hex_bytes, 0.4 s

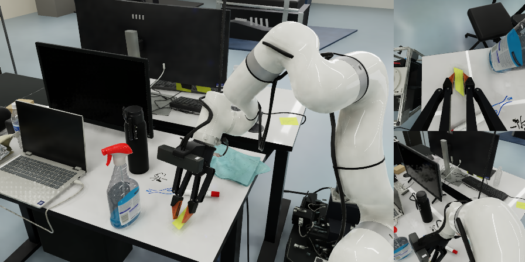R -47 776 849, -30 83 -48, -85 -1 52, 28. Camera 803, 0 49 87, 100 0 0

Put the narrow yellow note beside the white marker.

7F07FD875800800800FFF
